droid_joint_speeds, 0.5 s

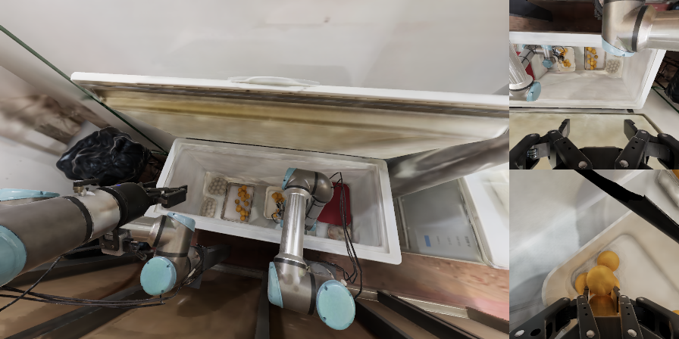R joints 86 13 101 -200 -85 32, 360 -174 67, -4 8 -100, 63 78 4, 39. L joints 1 -143 107 -55 -60 -89, 263 201 1045, 49 -2 -87, 4 100 0, 87. Camera 172 -72 1448, 36 11 -92, 11 -99 -8

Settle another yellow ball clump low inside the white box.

[-0.01, -0.16, 0.19, -0.03, 0.00, -0.03, 0.43, 0.00, 0.00, 0.00, 0.00, 0.00, 0.00, 0.00]
